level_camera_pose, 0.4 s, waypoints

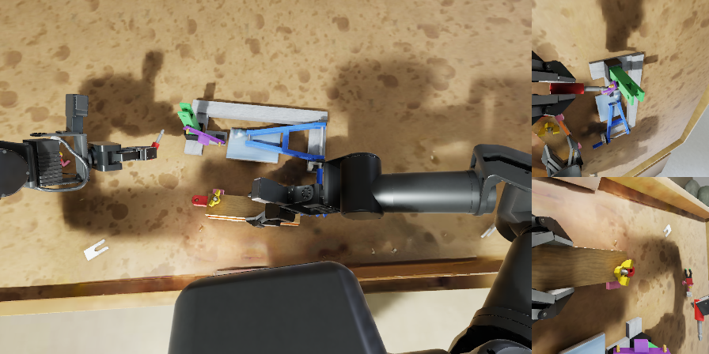R -34 790 171, -71 70 6, 9 0 100, 56. L -281 697 286, 68 65 34, 73 -57 -36, 16. Camera 848, 0 95 31, 100 0 0
R492698293429570506509500600056 L430674321568565534573443464016

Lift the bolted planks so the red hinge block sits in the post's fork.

R491687295430570512505488599041 L430674321568565534573443464000
